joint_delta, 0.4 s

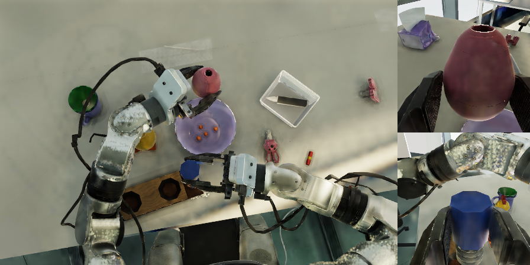R joints -34 -63 47 -32 58 -5 16, 222 20 169, 27 96 0, 96 -27 -2, 33. L joints -57 26 -17 10 -30 35 -38, 379 -38 169, 41 -88 -23, -90 -43 1, 54. Camera 146 16 822, 21 -3 -98, -16 -99 0

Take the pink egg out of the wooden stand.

R519522519521459483502467 L503500500501501498503459
